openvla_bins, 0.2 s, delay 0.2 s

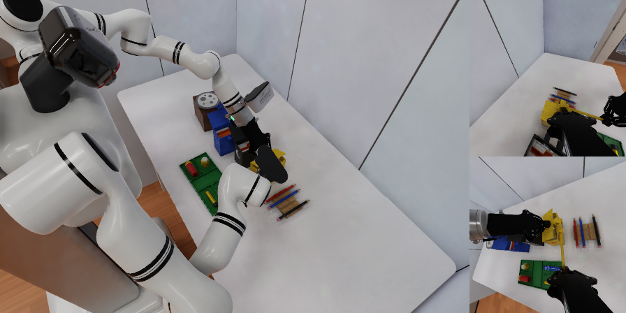R 16 105 871, -3 15 99, 52 85 -11, 7. L 104 3 903, 53 76 39, -57 65 -50, 0. Camera 847, 0 -61 -80

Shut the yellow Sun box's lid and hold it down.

130 127 128 128 128 128 0 128 129 130 128 128 128 0
